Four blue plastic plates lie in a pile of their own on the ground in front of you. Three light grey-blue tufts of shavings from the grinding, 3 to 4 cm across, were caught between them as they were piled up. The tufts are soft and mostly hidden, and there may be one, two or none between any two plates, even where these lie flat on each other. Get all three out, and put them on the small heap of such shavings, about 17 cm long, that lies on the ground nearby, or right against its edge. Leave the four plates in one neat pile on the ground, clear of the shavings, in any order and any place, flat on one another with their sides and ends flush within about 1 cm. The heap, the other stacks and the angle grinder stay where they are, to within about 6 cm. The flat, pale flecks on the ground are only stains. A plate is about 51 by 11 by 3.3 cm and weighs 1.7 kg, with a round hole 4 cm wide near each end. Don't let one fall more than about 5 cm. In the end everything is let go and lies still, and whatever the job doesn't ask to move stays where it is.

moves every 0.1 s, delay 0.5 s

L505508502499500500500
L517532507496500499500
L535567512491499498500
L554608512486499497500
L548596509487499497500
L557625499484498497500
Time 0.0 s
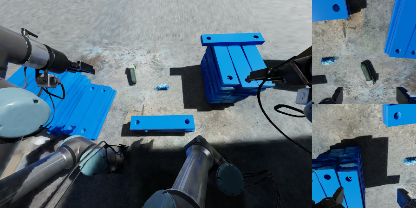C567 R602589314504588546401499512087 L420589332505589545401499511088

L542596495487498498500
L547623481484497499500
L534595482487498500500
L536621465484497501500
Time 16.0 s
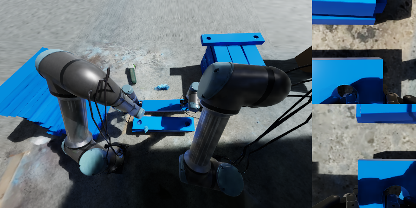C567 R565731346500600500400500499038 L446731346499600500400499499039

R500505503 L500505503
R500504503 L500504503
R500504503 L501504502
R500503502 L501503502
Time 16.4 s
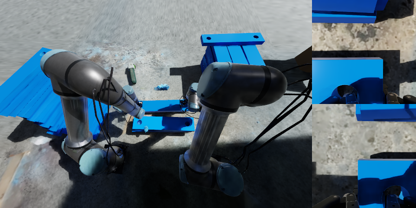C567 R565733347500600500400500499038 L446733346499600500400499499039

R500503502 L501503502
R500503502 L501503502
R500503502 L501503502
R500503502 L501503502
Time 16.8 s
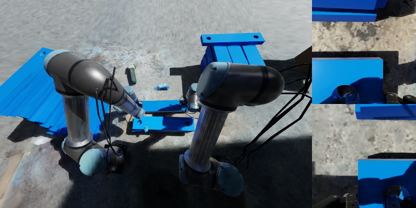C567 R565735347500600500400500499038 L446735346499600500400499499039

R500503502 L501503502
R500503502 L501503502
R500503502 L501503502
R500502502 L501502502
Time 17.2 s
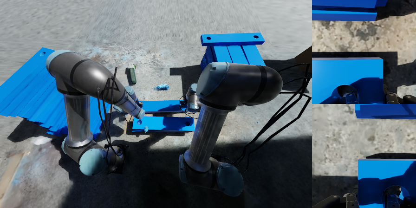C567 R565735347500600500400500499038 L446736346499600500400499499039

R500501503 L501501502
R500500503 L501500502
R500499502 L501499502
R500499502 L501499502
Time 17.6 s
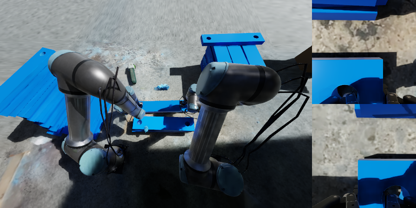C567 R565737347500600500400500499038 L446737346499600500400499499039

L501499502
hold
hold
hold
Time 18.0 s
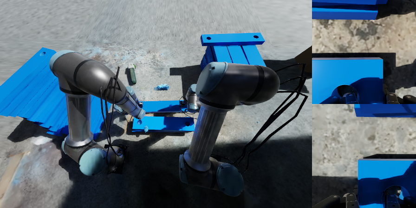C567 R565737347500600500400500499038 L446737346499600500400499499039

hold
R499500500500500500518 L500499500500500499517
R499500500500500500518 L500499500500500499517
R499500500500500500518 L500499500500500499517
R500499500500500500518 L500499500500500499517
R500499500500500500518 L501500500500500499517
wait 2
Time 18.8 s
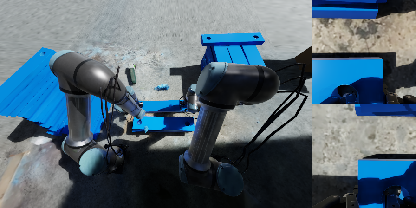C567 R565737347500600500400500499038 L446737347499600500400499499039

hold
hold
hold
hold
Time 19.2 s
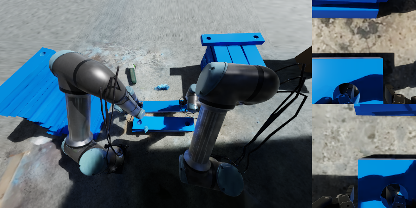C567 R564737348500600500400500499056 L447737347500600500400500499056

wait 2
R500483500 L499482500
R500465500 L500464500
R501449485 L501448487
R502439469 L503437473
R502435454 L504433460
R503433444 L505432450
R503433439 L505431446
R503433437 L505432443500501500500
R502450451 L504448456
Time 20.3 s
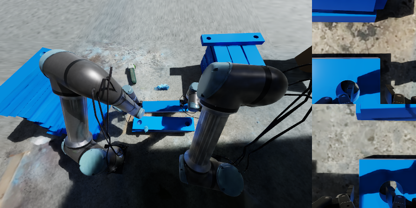C567 R565728346500600500400500499056 L446729345500600500400500499056

R503450451 L504448456
R503449449500501500500 L504447455
R503460455 L504458460
R502471461 L503470465501501500500
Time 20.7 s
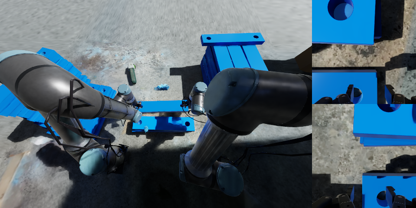C567 R566712333500600500400500499056 L448712333500600500400500499056

R501484469 L502483472
R501492475500502500500 L502491478
R501497479 L502496482500502500500
R501499482 L502498485
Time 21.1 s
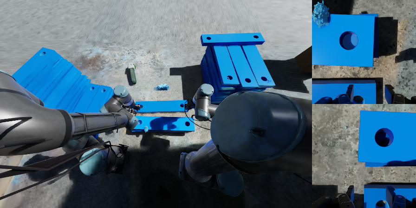C567 R566699321500600500400500500056 L449699323500600500400500500056

R501500486 L502499488
R501500488 L502499489
R501500489 L502499490
R500500490 L501499491
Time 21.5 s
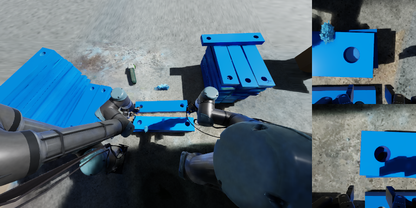C567 R567695313500600500400500501056 L449695316500600500400500501056

R500500491 L501499491
R500500492 L501499492
R500500493 L501499492
R501500493500501500500 L502499493
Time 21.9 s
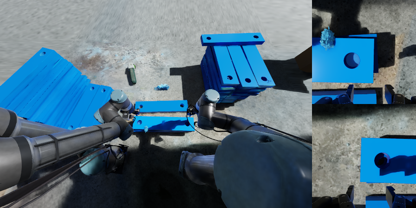C567 R567695310500600500400500502056 L449695313500600500400500502056

R501500494 L502499494
R501500494 L502500495500501500500
R500500495 L501500495
R500500495 L501500495
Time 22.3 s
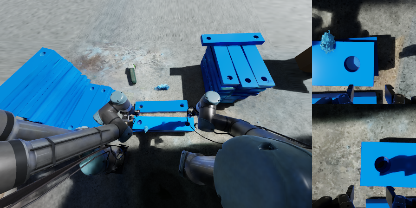C567 R567695308500600500400500502056 L449695311500600500400500502056

R500500496 L501499496
R500500496 L501499496
R500500496 L501499496
R500500496 L501499496
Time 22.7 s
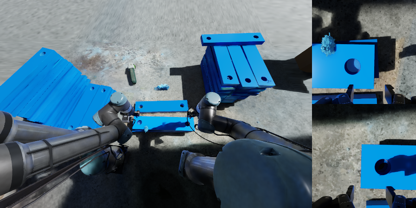C567 R567695306500600500400500502056 L450695310500600500400500502056

R500500496 L501499496
R501500496 L501499496
R501500496 L501500496
R501500496 L501500496
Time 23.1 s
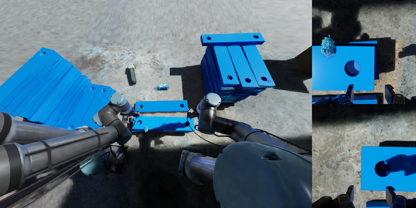C567 R567695305500600500400500502056 L450695309500600500400500503056

R500500497 L501500497
R500500498 L501499498
hold
hold
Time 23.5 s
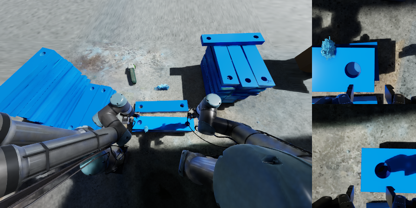C567 R567695304500600500400500503056 L450695308500600500400500503056

hold
hold
hold
hold
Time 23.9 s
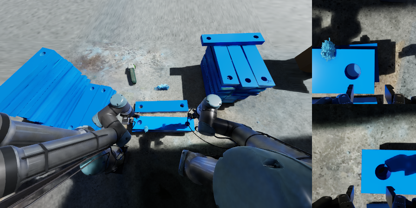C567 R568695303500600500400500503056 L450695307500600500400500503056

hold
L504502498
L513505493500499500500
L527509485500497500500
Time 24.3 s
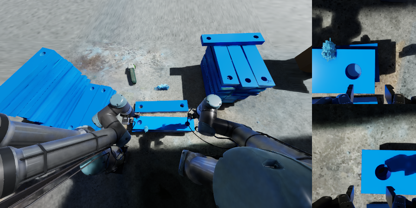C567 R568695303500600500400500503056 L450695307500600500400500503056

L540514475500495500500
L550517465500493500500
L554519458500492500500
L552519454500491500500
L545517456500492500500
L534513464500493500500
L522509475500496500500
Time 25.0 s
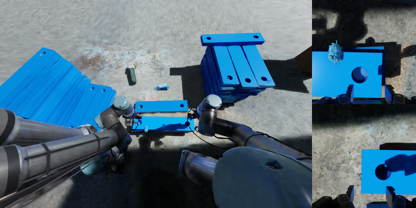C567 R568695303500600500400500502056 L456697304500600500400500501056

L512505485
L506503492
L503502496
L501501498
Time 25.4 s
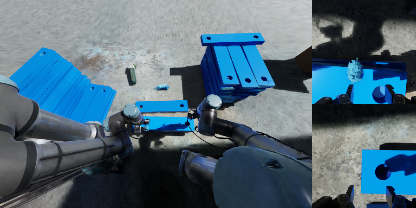C567 R568695303500600500400500502056 L468701294500600500400500494056

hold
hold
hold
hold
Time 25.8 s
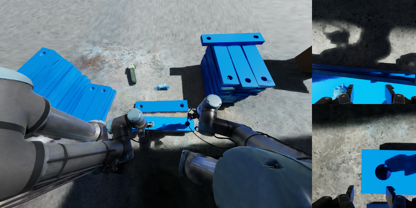C567 R568695303500600500400500502056 L472703289500600500400500491056

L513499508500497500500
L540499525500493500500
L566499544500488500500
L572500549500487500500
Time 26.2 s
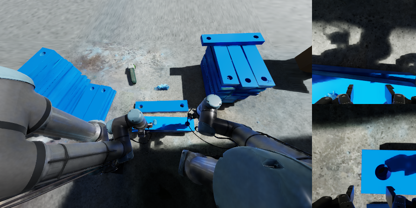C567 R568695303500600500400500502056 L472703289500600500400500491056

L558501541500490500500
L538501528500493500500
L521501516500496500500
L510500509
L505500505
L502500503
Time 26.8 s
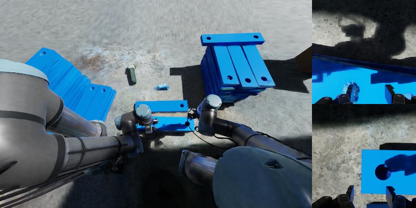C567 R568695303500600500400500502056 L487703298500600500402500483056

hold
hold
hold
hold
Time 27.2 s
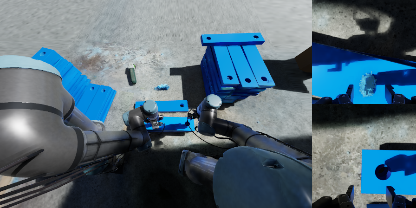C567 R568695303500600500400500502056 L491703301500600500402500480056

hold
L499503499500500500483
L499507499500500500483
L499510499500500500483
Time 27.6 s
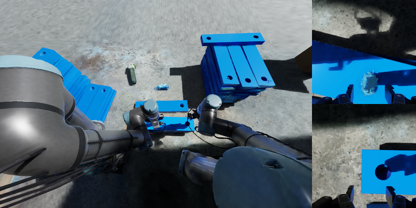C567 R568695303500600500400500502056 L492703302500600500402500479056

L499512499
L500512499500501500493
L500511499
L500510499
L500509499
